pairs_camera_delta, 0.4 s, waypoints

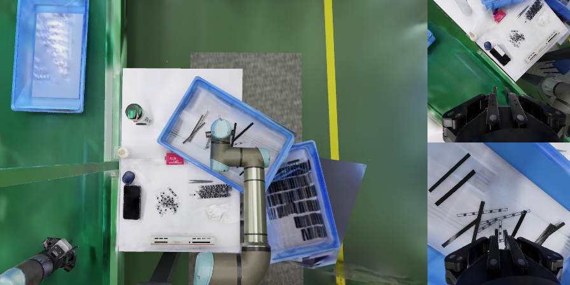R 29 -37 1276, 0 4 100, -100 8 0, 16. L -515 375 959, -1 4 100, 69 72 -2, 23. Camera 1323, 0 -4 -100

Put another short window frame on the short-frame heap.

R: position x=+0 y=+0 z=+17 rotation rx=-0.4 ry=+0.0 rz=+0.0 grip=-1 | L: position x=+0 y=+0 z=+0 grip=-1
